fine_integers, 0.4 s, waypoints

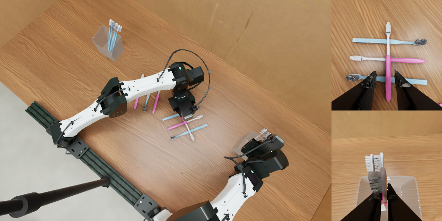R 470 -393 131, 74 -4 -67, -6 -100 -1, 5. L 403 -80 49, -28 -48 -83, -87 49 1, 35. Camera 170 -147 946, 21 15 -97, 62 -79 1
46962,-39339,13112,28533,-925,12701,466,40255,-7951,4857,13163,-22514,3865,3482

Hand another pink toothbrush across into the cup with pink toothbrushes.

46965,-39325,13106,28531,-936,12685,0,38888,-8321,1122,13326,-22313,3870,3426
